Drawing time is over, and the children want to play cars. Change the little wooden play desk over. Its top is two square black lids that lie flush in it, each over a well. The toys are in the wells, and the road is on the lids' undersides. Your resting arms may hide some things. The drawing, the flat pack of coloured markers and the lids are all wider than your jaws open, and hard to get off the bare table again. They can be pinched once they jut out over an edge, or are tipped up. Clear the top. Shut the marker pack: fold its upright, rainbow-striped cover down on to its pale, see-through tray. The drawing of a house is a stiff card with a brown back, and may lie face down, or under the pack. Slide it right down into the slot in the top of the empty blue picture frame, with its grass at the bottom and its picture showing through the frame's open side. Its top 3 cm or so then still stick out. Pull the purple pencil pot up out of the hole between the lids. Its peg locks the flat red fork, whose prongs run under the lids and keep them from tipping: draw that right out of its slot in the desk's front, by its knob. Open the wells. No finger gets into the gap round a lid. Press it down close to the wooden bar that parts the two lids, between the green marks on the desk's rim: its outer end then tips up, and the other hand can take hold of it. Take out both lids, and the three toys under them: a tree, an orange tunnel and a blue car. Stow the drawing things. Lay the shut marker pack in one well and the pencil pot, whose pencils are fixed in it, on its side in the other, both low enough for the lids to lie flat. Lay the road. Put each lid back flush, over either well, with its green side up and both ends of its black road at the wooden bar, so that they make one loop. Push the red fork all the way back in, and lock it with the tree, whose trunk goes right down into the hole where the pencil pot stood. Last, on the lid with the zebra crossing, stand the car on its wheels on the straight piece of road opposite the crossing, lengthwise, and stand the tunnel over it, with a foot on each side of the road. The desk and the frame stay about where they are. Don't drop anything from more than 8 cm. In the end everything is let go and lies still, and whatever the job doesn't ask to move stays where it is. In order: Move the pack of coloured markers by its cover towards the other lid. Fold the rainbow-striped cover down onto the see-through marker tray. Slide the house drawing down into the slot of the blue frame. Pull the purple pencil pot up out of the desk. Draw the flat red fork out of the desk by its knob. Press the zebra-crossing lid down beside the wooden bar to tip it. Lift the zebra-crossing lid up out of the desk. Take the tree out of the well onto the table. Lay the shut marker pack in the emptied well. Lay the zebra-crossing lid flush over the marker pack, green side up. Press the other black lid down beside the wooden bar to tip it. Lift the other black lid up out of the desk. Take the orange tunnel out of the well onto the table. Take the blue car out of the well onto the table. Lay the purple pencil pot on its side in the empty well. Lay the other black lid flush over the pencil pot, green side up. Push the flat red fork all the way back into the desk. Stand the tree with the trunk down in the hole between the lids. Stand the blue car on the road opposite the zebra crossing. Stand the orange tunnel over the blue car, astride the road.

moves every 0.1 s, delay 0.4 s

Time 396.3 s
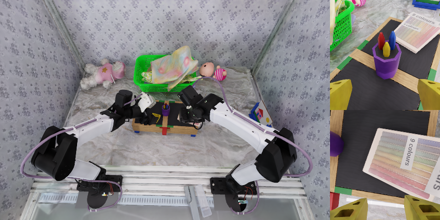C556 R516683358492590543600505509034 L484682368578550537544498410070

R506488506504506499500
R505488505503505499500
R504488505503504499500
R503490504503503499500
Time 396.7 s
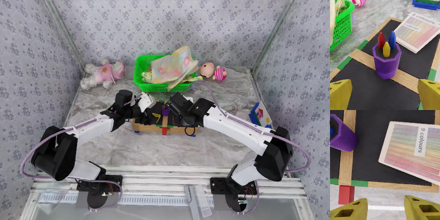C556 R511681354497588547600503501034 L484682368578550537544498410070

R503495502
R503499500
hold
hold
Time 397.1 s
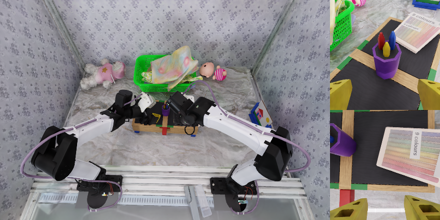C556 R512679356499587549600503497034 L484682368578550537544498410070

hold
hold
L506503502
L511506504
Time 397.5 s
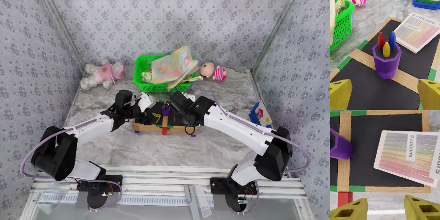C556 R513678356501587550600502495034 L484682368578550537544498410070

L518510508
L522509512
L522503515503499499500
L520495518506498498500
L518488519507498497500
L517485519507498496500
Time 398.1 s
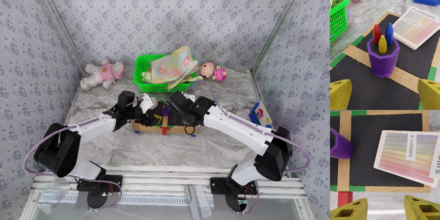C556 R513678356501587550600502495034 L486686367578553534543496410070

L516486517506498496500
L515487516506498496500
L515488515506499497500
L515489515506499497500
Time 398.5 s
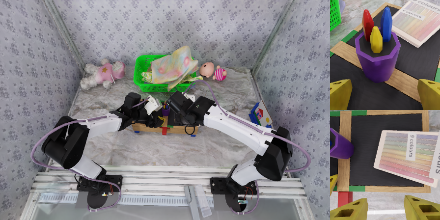C556 R513678356501587550600502495034 L490691368576555534543495410070

L514488515506499497500
L512487513506499496500
L510486512505499496500
L510485511505499496500
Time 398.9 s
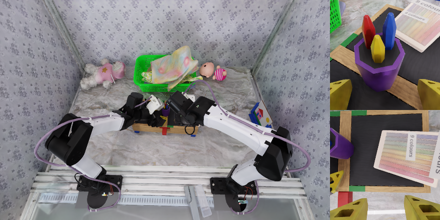C556 R513678356501587550600502495034 L492691370576555534543495410070

L509486511505499497500
L509487510505499497500
L507488509504499497500
L504493505503499498500
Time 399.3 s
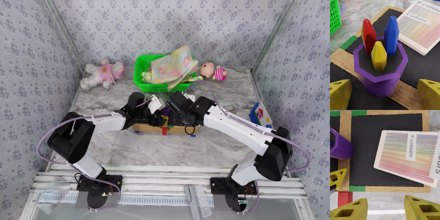C556 R513678356501587550600502495034 L493692371577554535544496410070

L502497503
hold
hold
hold
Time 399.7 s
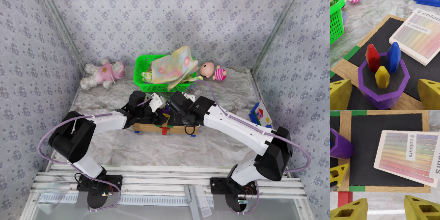C556 R513678356501587550600502495034 L495689373578551537544498410070

L500500500500500500460
L500500500500500500460
L500500500500500500460
L499500500500500501461
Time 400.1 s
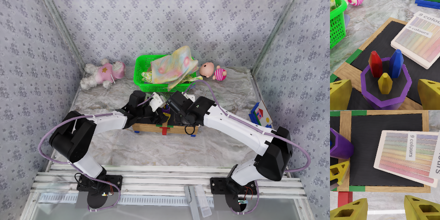C556 R513678356501587550600502495034 L496688373578550538544498410070

L499500500500500501461
L499500500500500501461
hold
hold
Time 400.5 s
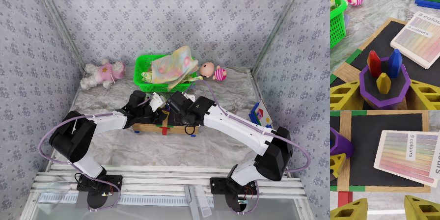C556 R513678356501587550600502495035 L496688373578550537544498410040

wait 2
L499497500
L499494500
L499487499
L499480499
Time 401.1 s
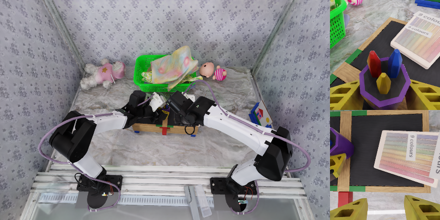C556 R513678356501587550600502495035 L496688373578550537544498410040

L499468499
L499455499
R495502498 L488453507505498503490
R491503496 L477458515507496508490
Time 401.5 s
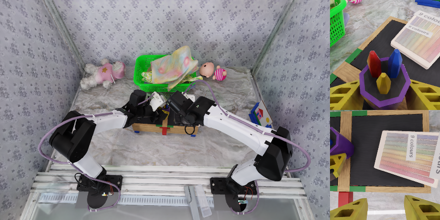C556 R513678356501587550600502495035 L496688373577552536544497410040

R474509488499501498500 L456475526508493518490
R461516483498503497500 L437494532507490526490
R452523476499505494500 L423506529504490533490
R457528472500508492500 L418510522502492536490
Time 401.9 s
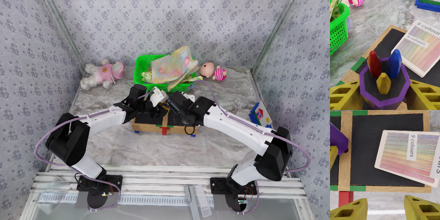C556 R512678355500586550600502496035 L496679375576553537545498411040

R472524476502509491500 L417511512499496538490
R485518484503509492500 L415513505496498539490
R501511495503509492500 L415517496491500539490
R510507502503508493500 L415520489487501539490
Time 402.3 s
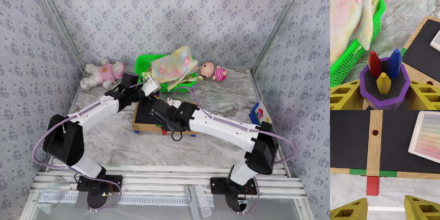C556 R496682348497587549600503501035 L480674387558564550553517417040

R513506505502506492500 L418531482484503537490
R513506505502505492500 L420539477482505535490
R513507504502504492500 L422546472479507533490
R512507504502503492500 L424548469477508531490
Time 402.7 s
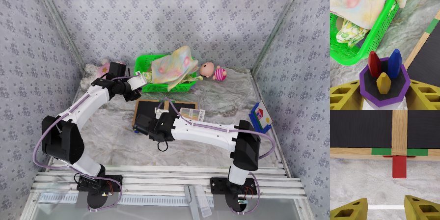C556 R486686342499587549600503497035 L457672393529579554549537421040

R511507503501502493500 L427547464475509530490
R508505502500502495500 L428547457473510528490
R505502501500501497500 L429547448468512526490
R503500501 L430545442465513525490
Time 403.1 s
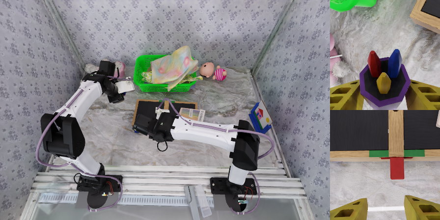C556 R487686342502586550600501494035 L434680391502590544534541415040

L437543441465513521490
L445542440465513518490
L463544450471511512490
L478546460477508507490
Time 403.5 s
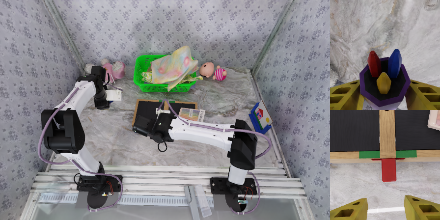C556 R489688343507586551600496493035 L413690385479594528518532407040

L490538471484505504490
L493528480490503502490
L494521484493501502490
L495520484494501501490
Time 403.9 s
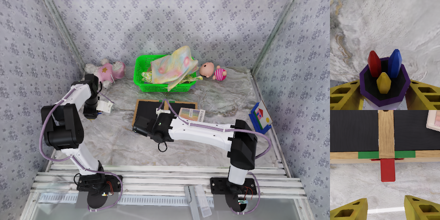C556 R489688343508586551600495493035 L398700375464593509506511401040

L495522481492500501490
L496522480491500500490
L496518480491500500490
L496515479492500500490
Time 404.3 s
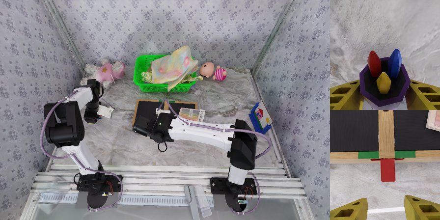C556 R489688343508586551600495493035 L397706374462592507502508400040

L496513478492500500490
L496513478491500500490
L496511479491500500490
L496511479492499500490
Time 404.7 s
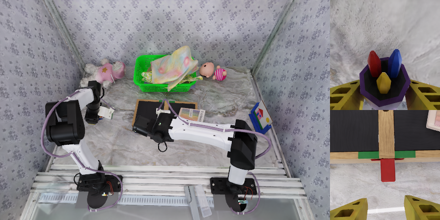C556 R489688343508586551600495493035 L397709375462592507502508400040

L497510480492499500490
L498507485494500500490
L500503491495500500490
L500501493497500500490
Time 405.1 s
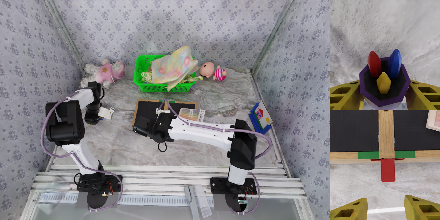C556 R489688343508586551600495493035 L397710374462592506501507400040

L501501495
L501500497
L501500498
hold
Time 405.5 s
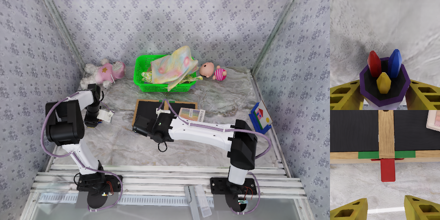C556 R489688343508586551600495493035 L396712371462592502502503400040

hold
hold
hold
R500503502500500500510 L500500500500500500531
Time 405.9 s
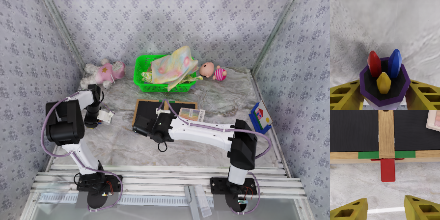C556 R489688343508586551600495493035 L396712370462592500502501400040

R500507505500500500510 L500500500500500500531
R502515510500500500506 L501497500500500500527
R504523514 L502495500
R505529515 L505485501
R504531513 L508475502
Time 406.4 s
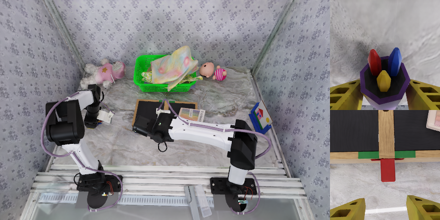C556 R489688343508586551600495493042 L396712370462592500502501400056

R500527511 L508465505
R499526508 L508461508504500500500
R499524506 L508461507505500500500
R500522503 L508464505505500500500
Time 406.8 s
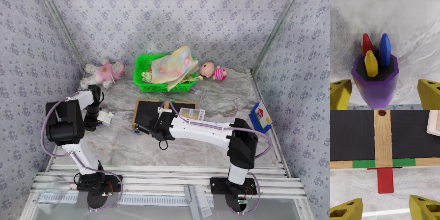C556 R491691347508585551600496491045 L396712368462592497502498400069

R501520502 L507469504505500500500
R502519501497499498500 L507472505505500500500
R503518501497500498500 L506474506505499500500
R504519500497500498500 L505474507506499500500
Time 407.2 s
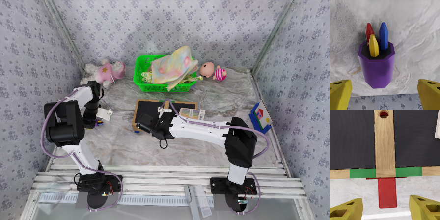C556 R490695350507585552600497492045 L397705369462592496501496400069

R504519500497499498500 L505474507507499501500
R504519500498499498500 L505474507506500501500
R504518500498499498500 L506475507506500500500
R503516499498499498500 L505477508507499500500
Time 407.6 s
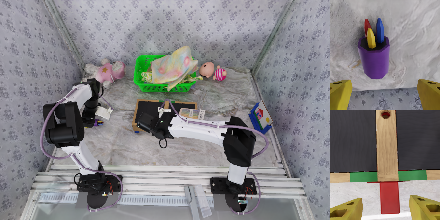C556 R490696351507585552600497491045 L398701368462592495501495400069

R503515499498499497500 L505481507507499500500
R503515499497499497500 L505483507507499500500
R504515499497499497500 L504483508507500500500
R504512499498499498500 L504483508507500500500
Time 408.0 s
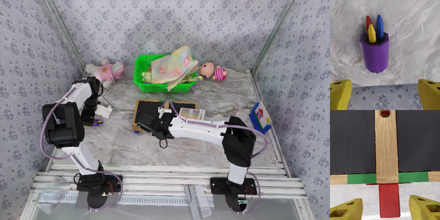C556 R490697351506585552600498491045 L398699368462592495501495400069

R503508499 L505483508507500500500
R500503499 L504485507506500500500
L503491505504500500500
L501498502
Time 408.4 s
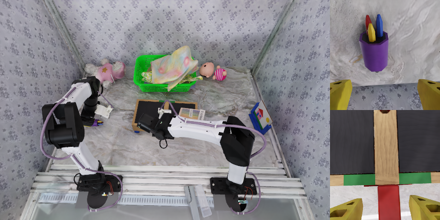C556 R491699351508586551600496492045 L398698368462592495501495400069

hold
L501502500
L501502500
hold
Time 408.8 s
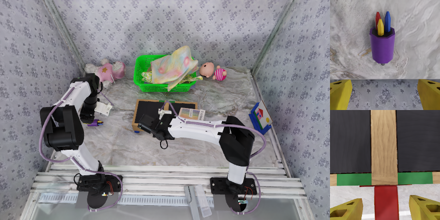C556 R491701351507586551600496493045 L399694370461592500501501400069

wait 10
R500499500500501500460
R500499500500501500460
R500499500500500500477
R500499500500500500480
R500499500500500500480
R500499500500500500480
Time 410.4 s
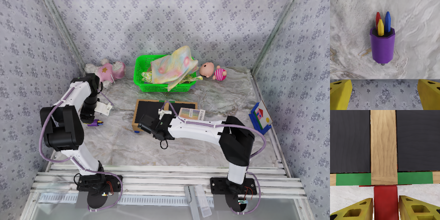C556 R491701351508586550600496493022 L399694370461592500501501400069

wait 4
R499499498
R498499495
R498499487
R498499480
R498499468
R499499460
R499499454
R499498449
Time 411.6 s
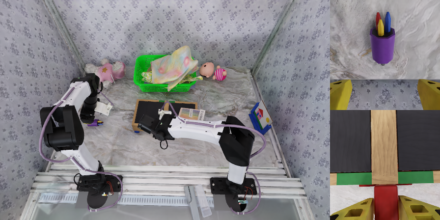C556 R491701350507586551600496492021 L399694370461592500501501400069

R500498448
R500497448497499501490
R500497450497499502490
R500496453497499502490
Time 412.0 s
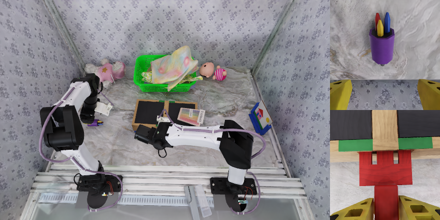C556 R489701341509585552599495491021 L399694369461592500501501400069

R501495464498499502490
R501495469
R501495473
R501494475
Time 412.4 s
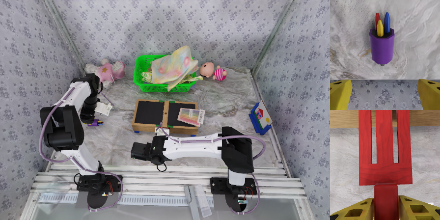C556 R488702327509585552599494491021 L399694369461592500501501400069

R501494479
R502494484
R504493490
R504493490
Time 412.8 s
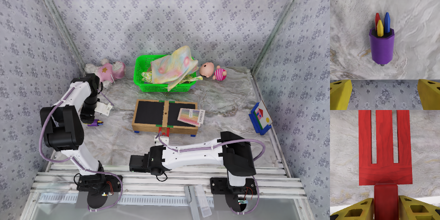C556 R488702319508585552600495492021 L399694369461592500501501400069

R504493490
R503493488
R503493488
R503493491
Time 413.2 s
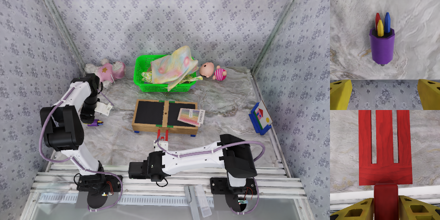C556 R487702314507586551600496494021 L399694370461592500501501400069

R504494494
R504495497
R503495497
R503496498
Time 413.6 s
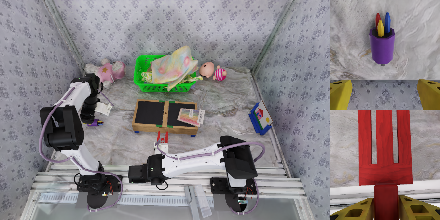C556 R487702312506586551600497494021 L399694370461592500501501400069

R502497498
R502499500
hold
hold
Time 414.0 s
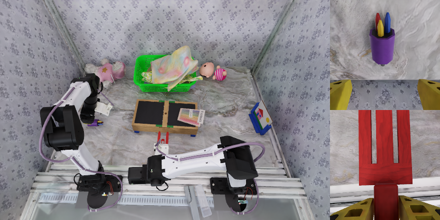C556 R487701311507586551600496493021 L399694370461592500501501400069

hold
hold
R499497496 L506504501502495495460
R499494493 L511509501503491491460
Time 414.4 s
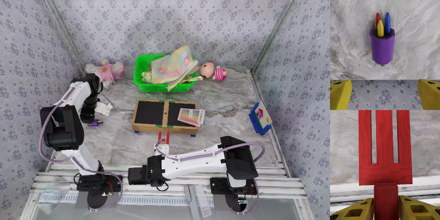C556 R488701310508586551600495493021 L399694370461592500501501400069

R500478492 L524517502505481481472
R502464495 L534523502507473474492
R515461513498503499490 L541523503507466468495
R529464529498505498490 L545520504506462465500
R547473544497506497490 L545514507504459463500
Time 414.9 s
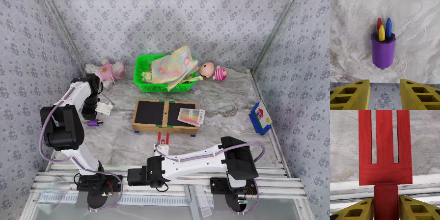C556 R487699309507586551600496493021 L401695370466594500505502400029

R556478552497505497490 L545510508502458462500
R563488549496503496490 L545504509499459461500
R564495544496502496490 L546499510496460460500
R564499536496501497490 L544493511493461459500
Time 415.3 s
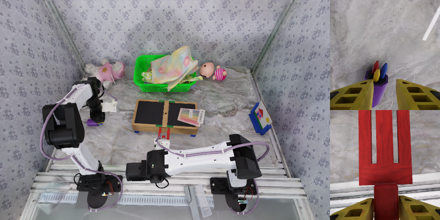C556 R489689313507587549599498489021 L412702369493600497533500406023

R563501532497500499490 L543488511491461459500
R562503526498500501490 L540482511488463458500
R562505523499500502490 L538477512486464458500
R561510516501499502490 L534472513484466457500
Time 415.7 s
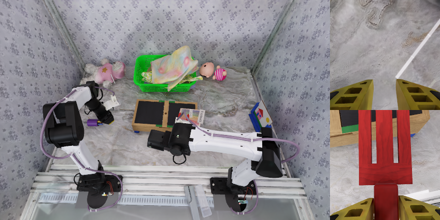C556 R510683329514588545597496477021 L424705370528596498562480424023

R560512512502499503490 L530468513482468456500
R559517505503499502490 L525469513481471455500
R558519502505499502490 L521471513480473455500
R548529499506498501490 L515481511483479462500
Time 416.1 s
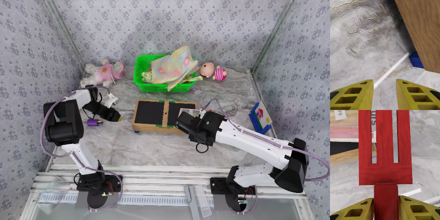C556 R535684337520589541595493469021 L434703371560580501571447453023

R539536500507497500490 L510489510487484468500
R518546505506494500490 L504490510494489478500
R503552511506492501490 L500489509499493486500
R493548516507493503490 L497486509502495491500
